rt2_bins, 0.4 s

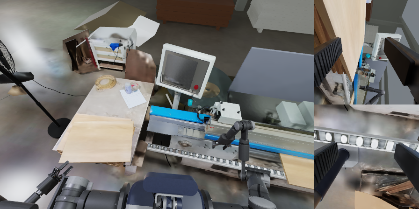R 467 -420 165, 0 3 -100, -1 -100 -3, 74. L 228 637 213, 89 -43 -14, 18 7 98, 59. Camera -54 42 1288, 63 3 -78, 8 -100 2

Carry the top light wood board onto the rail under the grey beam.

0 128 128 128 128 128 128 2 123 145 82 142 94 148 50
